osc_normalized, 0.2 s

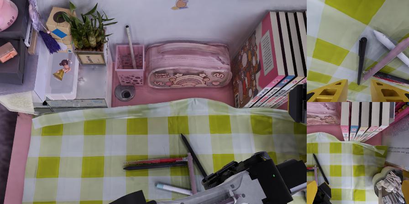R 274 -270 305, 44 3 -90, 1 -100 -3, 94. L 184 -116 74, 30 14 -94, -50 87 -3, 24. Camera 61 31 813, 39 -1 -92, -2 -100 0

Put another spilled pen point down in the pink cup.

[0.000, 0.000, 0.000, 0.000, 0.000, 0.000, -1.00, -0.006, -0.003, -0.032, 0.011, 0.013, -0.026, 0.52]
